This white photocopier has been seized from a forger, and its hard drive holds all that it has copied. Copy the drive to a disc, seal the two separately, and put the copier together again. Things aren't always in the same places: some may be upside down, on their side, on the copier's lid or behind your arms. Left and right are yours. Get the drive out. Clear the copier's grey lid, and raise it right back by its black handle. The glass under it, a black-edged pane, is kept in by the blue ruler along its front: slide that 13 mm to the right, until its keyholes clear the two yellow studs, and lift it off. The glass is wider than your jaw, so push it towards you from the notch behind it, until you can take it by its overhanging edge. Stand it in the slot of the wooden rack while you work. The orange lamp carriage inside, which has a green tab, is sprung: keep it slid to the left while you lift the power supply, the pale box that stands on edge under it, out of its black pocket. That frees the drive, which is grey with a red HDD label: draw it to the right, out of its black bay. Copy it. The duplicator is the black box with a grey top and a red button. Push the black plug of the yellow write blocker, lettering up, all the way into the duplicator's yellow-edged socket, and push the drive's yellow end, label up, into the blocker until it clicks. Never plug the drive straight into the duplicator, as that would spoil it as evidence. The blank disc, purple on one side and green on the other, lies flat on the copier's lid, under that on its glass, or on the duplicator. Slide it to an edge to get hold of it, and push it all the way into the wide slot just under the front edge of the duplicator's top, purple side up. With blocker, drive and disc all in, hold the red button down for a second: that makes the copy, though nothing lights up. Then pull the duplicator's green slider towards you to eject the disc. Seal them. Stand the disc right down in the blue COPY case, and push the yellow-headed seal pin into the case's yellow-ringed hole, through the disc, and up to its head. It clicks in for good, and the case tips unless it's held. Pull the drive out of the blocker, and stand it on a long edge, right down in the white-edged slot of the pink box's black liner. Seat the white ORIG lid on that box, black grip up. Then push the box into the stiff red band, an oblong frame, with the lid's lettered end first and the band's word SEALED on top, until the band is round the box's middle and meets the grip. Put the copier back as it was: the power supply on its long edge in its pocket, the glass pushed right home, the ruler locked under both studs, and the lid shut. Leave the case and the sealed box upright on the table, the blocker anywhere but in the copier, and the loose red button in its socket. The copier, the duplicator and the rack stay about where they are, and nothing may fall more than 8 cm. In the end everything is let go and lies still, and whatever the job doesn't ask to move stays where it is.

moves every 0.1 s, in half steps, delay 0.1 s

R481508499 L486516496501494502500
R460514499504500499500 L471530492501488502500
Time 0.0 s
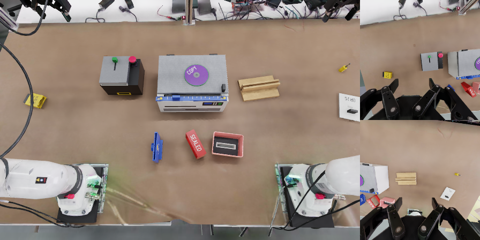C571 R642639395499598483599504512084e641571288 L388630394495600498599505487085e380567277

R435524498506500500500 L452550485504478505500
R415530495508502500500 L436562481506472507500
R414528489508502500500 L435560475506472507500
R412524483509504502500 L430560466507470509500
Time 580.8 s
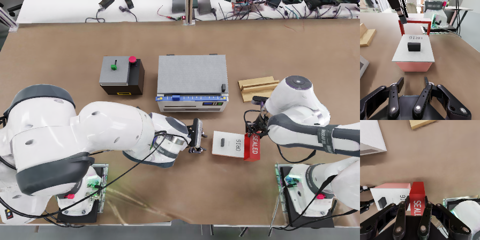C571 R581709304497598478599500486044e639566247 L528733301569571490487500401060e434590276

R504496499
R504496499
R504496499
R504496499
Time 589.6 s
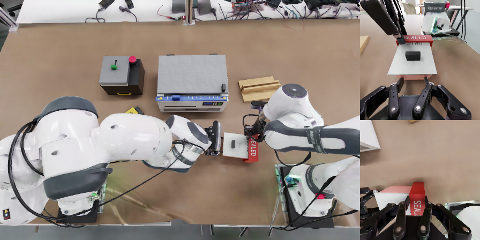C571 R582717303497598480599501486044e635566254 L550731298570571490485500401060e443599273

R493508496 L565508494
R493508496 L555506495
R493508496 L546504495
R493508496 L545504496
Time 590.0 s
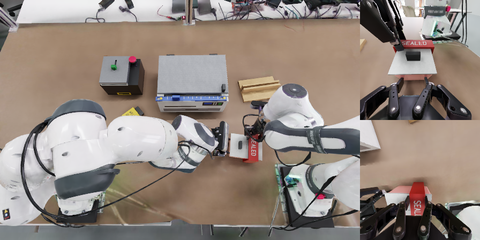C571 R582717303497598480599501486044e635566254 L557732297571570488484499401060e445602273

R493508496 L542504494
R493508496 L542506494
R493508496 L542506494
R493508496 L538506495
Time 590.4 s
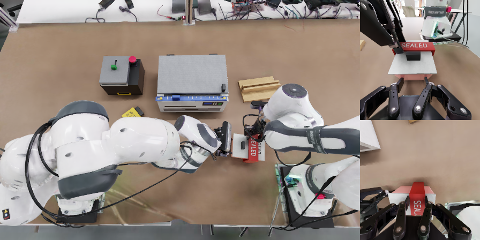C571 R582717303497598480599501486044e635566254 L560731296571570488484499401060e446604273

R493508496 L532506497
R493508496 L528506496
R493508496 L524506497
R493508496 L524506497
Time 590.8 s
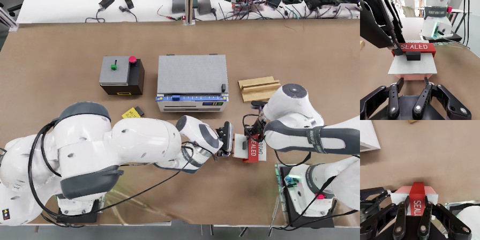C571 R582717303497598480599501486044e635566254 L561731296571570488484499401060e447605273

R493508496 L522506496
R493508496 L516504498
R493508496 L506504500
R493508496 L499502504
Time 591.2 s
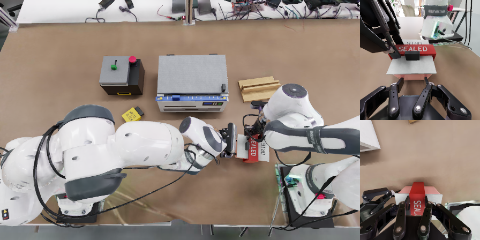C571 R582717303497598480599501486044e635566254 L564732295570571489484500401060e448607272

R493508496 L497498505
R493508496 L497496505
R493508496 L497496505
R493508496 L497496503
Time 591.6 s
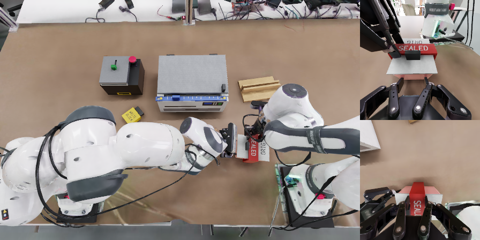C571 R582717303497598480599501486044e635566254 L565733296569571489485500401060e449607272

R493508496 L496496501
R493508496 L496498499
R493508496 L495498497
R493508496 L495498497
R493508496 L497498497
R493508496 L497498497
R493508496 L497498497
R493508496 L497498497
R493508496 L496498495
R493508496 L496498495
R493508496 L495498497
R493508496 L495498497
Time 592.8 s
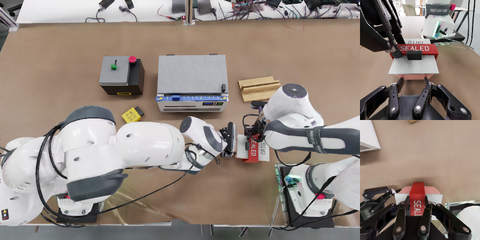C571 R582717303497598480599501486044e635566254 L565732296570571489485500401060e449607272

R493508496 L495498497
R493508496 L496498499
R493508496 L496498499
R493508496
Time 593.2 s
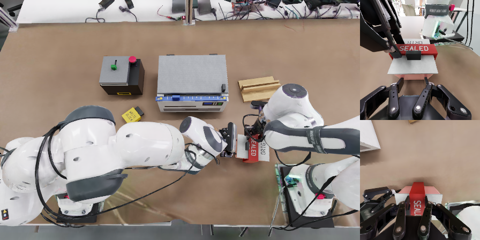C571 R582717303497598480599501486044e635566254 L564732296570571489485499401060e449607272

R493508496
R493508496
R493508496
R493508496
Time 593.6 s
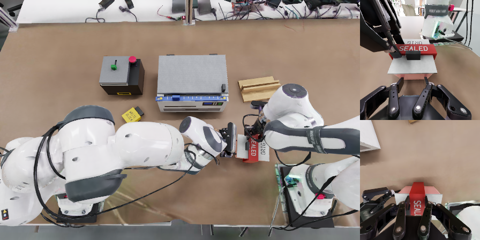C571 R582717303497598480599501486044e635566254 L564732296570571489485499401060e448607272

R493508496
R493508496
R495504497
R499500498
R500498500500500500490
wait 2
R500498500500500500521
R500498500500500500521
R500498500500500500521
R500498500500500500516
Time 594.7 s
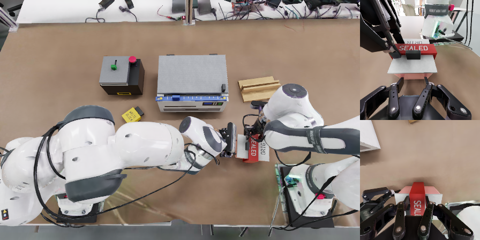C571 R582717303497598480599501486056e635566254 L564732296570571489485499401060e448607272

hold
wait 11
R501482504 L488486503
R502464506 L476474505
R503440512 L460456507
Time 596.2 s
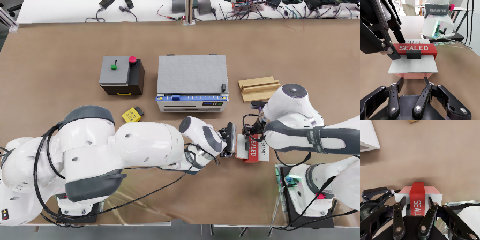C571 R582717303497598480599501487065e635566253 L564732296569571489485500401060e448606272

R505418517 L448440507
R509408518 L449424504
R513406515 L458416499
R518416512505500496500 L469420494
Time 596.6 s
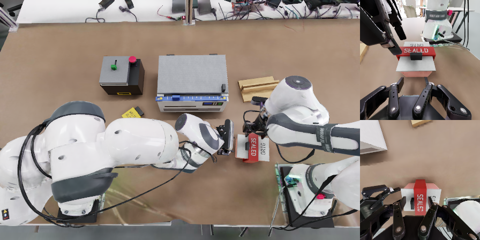C571 R580707303495597477599502486065e639566247 L560725298570571490486501401060e444600272

R522428510507500496500 L477428492
R522442510507502494500 L480444489
R522452510505502495500 L483456490
R520468511504504493500 L485474490495500504500
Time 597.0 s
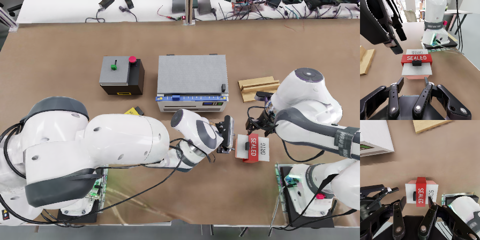C571 R580698303494597478599503488065e644568237 L558714298571570491485502401060e439593271

R520478513504504493500 L487488491495500504500
R520488513504504493500 L488496493
R520490511504504493500 L490500494
R518490512504504493500 L490500494
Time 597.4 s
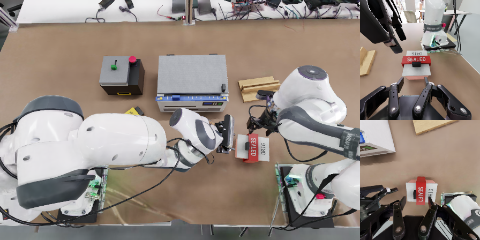C571 R580696303494597478599503488065e645569235 L557712298571570491485502401060e437591270

R518490512504504493500 L492498494
R515492510503504495500 L494498493
R510492506 L495496495
R505496503 L497496497
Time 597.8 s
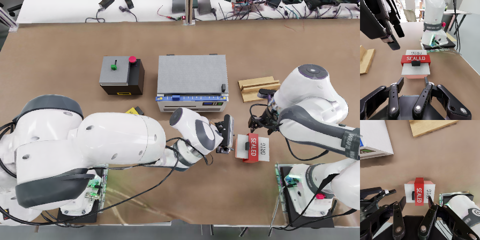C571 R582695304496598479599501486065e646569235 L557712297570571490485500401060e437591271

hold
hold
hold
hold
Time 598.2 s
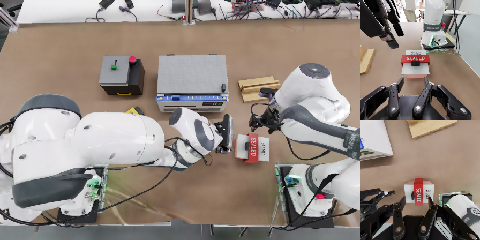C571 R583694305496598480599501486065e646569234 L556711297570571489485500401060e436590271

hold
hold
hold
hold
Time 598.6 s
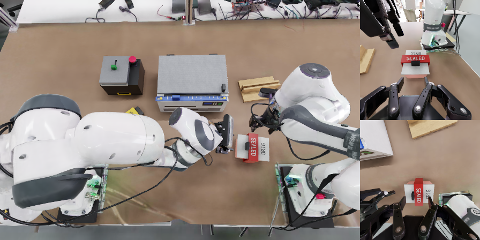C571 R583694305496598480599501486065e646569234 L556711297570571489485500401060e436590271

hold
hold
hold
hold
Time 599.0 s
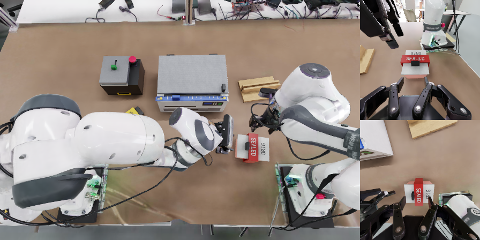C571 R583694305496598480599501486065e646569234 L556711297570571489485500401060e436590271

hold
hold
hold
hold
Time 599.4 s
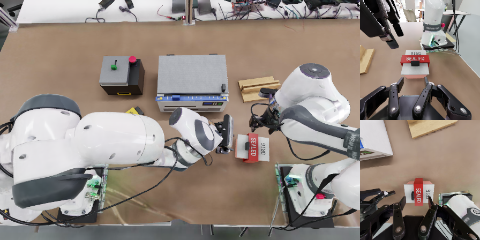C571 R583694305496598480599501486065e646569234 L556711297570571489485500401060e436590271

done
